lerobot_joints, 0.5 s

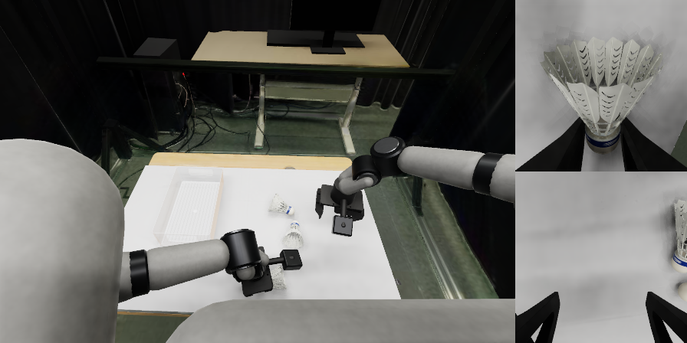R joints -46 40 -65 -83 -52 -37 -57, 464 -153 106, 0 0 -100, 22 98 0, 71. L joints -20 41 -71 -115 -3 62 -25, 314 49 34, 3 -18 -98, -98 -18 1, 29. Torso joints 640. Base. Camera 65 59 693, 70 0 -71, 0 -100 0
{"right_j1.pos": -46.1, "right_j2.pos": 40.1, "right_j3.pos": -64.8, "right_j4.pos": -82.8, "right_j5.pos": -52.1, "right_j6.pos": -37.1, "right_j7.pos": -56.6, "right_grip.pos": 78, "left_j1.pos": -20.2, "left_j2.pos": 40.9, "left_j3.pos": -71.1, "left_j4.pos": -114.9, "left_j5.pos": -2.6, "left_j6.pos": 62.4, "left_j7.pos": -24.6, "left_grip.pos": 32, "t1.pos": 640.0, "forward.pos": 0.0, "left.pos": 0.0, "turn_left.pos": 0.0}

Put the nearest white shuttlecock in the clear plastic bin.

{"right_j1.pos": -46.1, "right_j2.pos": 40.1, "right_j3.pos": -64.8, "right_j4.pos": -82.8, "right_j5.pos": -52.1, "right_j6.pos": -37.1, "right_j7.pos": -56.6, "right_grip.pos": 80, "left_j1.pos": -20.2, "left_j2.pos": 40.9, "left_j3.pos": -71.2, "left_j4.pos": -114.9, "left_j5.pos": -2.6, "left_j6.pos": 62.4, "left_j7.pos": -24.6, "left_grip.pos": 19, "t1.pos": 640.0, "forward.pos": -0.2, "left.pos": 0.0, "turn_left.pos": 0.0}
